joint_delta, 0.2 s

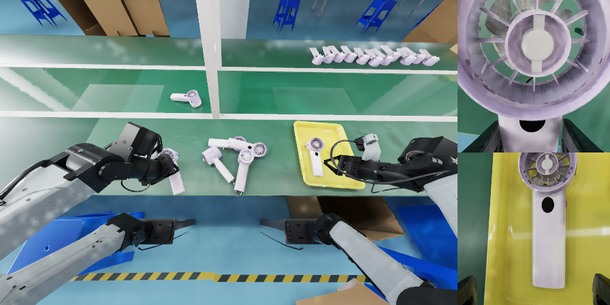R joints -39 63 43 -50 -27 -29, 226 -394 114, 53 16 -83, -2 -98 -20, 76. L joints -22 63 44 -55 4 -47, 197 217 93, 24 -17 -96, 38 -89 25, 41. Camera 52 12 550, 44 -1 -90, 0 -100 2

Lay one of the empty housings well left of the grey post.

R500500500500500500501 L610542536472522706459
